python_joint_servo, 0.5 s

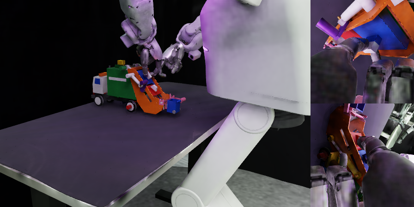R joints 105 -54 -36 102 -46 6 -6, 393 -103 144, -37 65 -67, -88 -2 47, 31, tips -40 -74 200, -36 -112 198, -18 -75 99, 1 -78 91, 19 -87 80. L joints 124 -19 -52 97 -123 -15 12, 421 8 150, 34 2 -94, 4 -100 -1, 10, tips -39 86 193, -38 104 193, -17 75 101, 3 76 93, 21 82 84. Camera -227 922 338, 54 -80 -26, -83 -56 0
right.servo_j([1.827, -0.942, -0.631, 1.781, -0.806, 0.105, -0.099])
right.gripper.move(0.031)
right.move_thumb(-0.040, -0.074, 0.200)
right.move_index(-0.036, -0.112, 0.198)
right.move_middle(-0.018, -0.075, 0.099)
right.move_ring(0.001, -0.078, 0.091)
right.move_little(0.019, -0.087, 0.080)
left.servo_j([2.163, -0.326, -0.903, 1.699, -2.151, -0.255, 0.202])
left.gripper.move(0.010)
left.move_thumb(-0.039, 0.086, 0.193)
left.move_index(-0.038, 0.104, 0.193)
left.move_middle(-0.017, 0.075, 0.101)
left.move_ring(0.003, 0.076, 0.093)
left.move_little(0.021, 0.082, 0.084)

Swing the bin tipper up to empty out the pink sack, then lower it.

right.servo_j([1.792, -0.973, -0.658, 1.789, -0.799, 0.115, -0.065])
right.gripper.move(0.034)
right.move_thumb(-0.040, -0.075, 0.200)
left.gripper.move(0.000)
left.move_index(-0.038, 0.103, 0.193)
